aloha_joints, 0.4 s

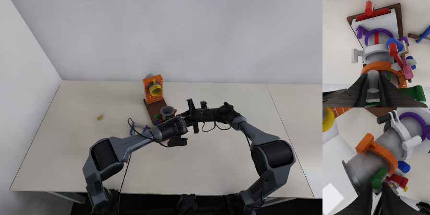R joints 8 98 -60 76 51 15, 341 -33 188, 22 83 -51, -66 -25 -70, 10. L joints -61 106 -85 32 63 106, 307 4 178, 52 5 -85, -9 100 1, 13. Camera -117 41 929, 57 2 -82, 3 -100 0
[-1.069, 1.847, -1.479, 0.555, 1.095, 1.845, 0.13, 0.141, 1.715, -1.052, 1.329, 0.888, 0.267, 0.10]

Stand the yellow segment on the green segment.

[-1.071, 1.851, -1.479, 0.556, 1.095, 1.843, 0.28, 0.126, 1.721, -1.059, 1.325, 0.911, 0.264, 0.23]
